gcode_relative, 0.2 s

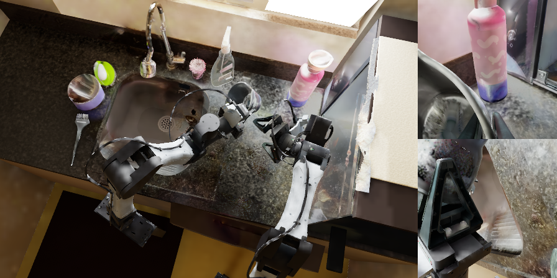R 450 -7 200, 11 80 -60, -20 -57 -80, 97. L 506 68 177, 93 -36 -9, -37 -93 -5, 9. Camera 79 -62 1118, 27 19 -94, 56 -83 0

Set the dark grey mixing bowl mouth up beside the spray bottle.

T1 G91 G1 X-13.1 Y-12.8 Z6.1 A-4.3 B-6.0 C2.8 S98.2
T2 G91 G1 X19.1 Y2.3 Z-12.2 A6.5 B3.6 C-3.3 S0.0
